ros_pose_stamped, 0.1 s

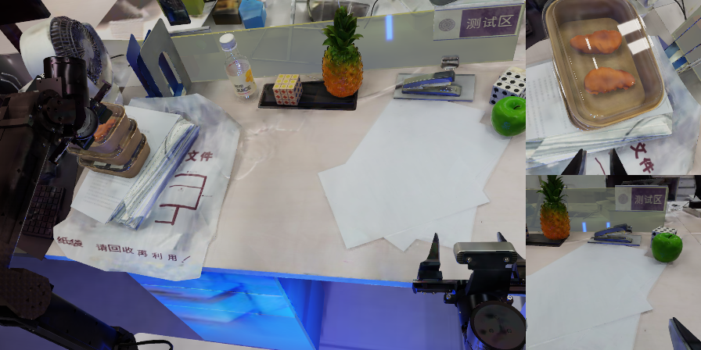R 243 -278 148, 99 9 -8, 9 -99 -5, 88. L 379 398 292, 52 49 -70, 83 -50 27, 13. Camera -121 -192 834, 55 31 -77, 18 -95 -24
right_pose: {position: {x: 0.2430, y: -0.2782, z: 0.1482}, orientation: {x: -0.736, y: -0.016, z: -0.675, w: 0.049}}
right_gripper: {position: 0.0878}
left_pose: {position: {x: 0.3786, y: 0.3975, z: 0.2925}, orientation: {x: -0.778, y: -0.496, z: -0.380, w: 0.072}}
left_gripper: {position: 0.0129}

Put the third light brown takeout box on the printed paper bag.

right_pose: {position: {x: 0.2430, y: -0.2781, z: 0.1482}, orientation: {x: -0.736, y: -0.016, z: -0.675, w: 0.049}}
left_pose: {position: {x: 0.3783, y: 0.4186, z: 0.2943}, orientation: {x: -0.762, y: -0.557, z: -0.321, w: 0.081}}
left_gripper: {position: 0.0124}
